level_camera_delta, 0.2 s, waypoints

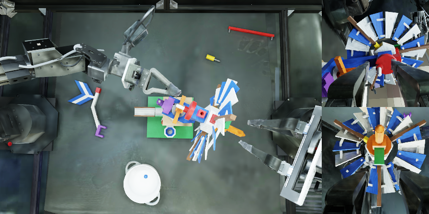R 156 369 -16, -67 67 32, -43 -1 -90, 32. L 23 430 72, 95 8 -31, 3 -99 -16, 32. Camera 694, -2 100 9, 100 2 0

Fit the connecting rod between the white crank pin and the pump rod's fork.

R500500500500500500501 L501508530518487499499
